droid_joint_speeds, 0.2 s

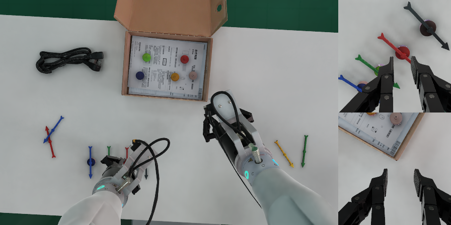R joints -58 71 72 76 -91 -58 124, 545 -77 107, 34 16 -93, 43 -90 0, 36. L joints 53 -75 -58 -79 72 68 -101, 381 161 63, -2 3 -100, -71 -71 -1, 23. Camera 589 40 835, -7 0 -100, 2 -100 0

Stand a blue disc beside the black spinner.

[0.00, 0.00, 0.00, 0.00, 0.00, 0.00, 0.00, 0.64, 0.07, 0.30, -0.14, 0.13, 0.17, 0.18, 2.05, 0.76]
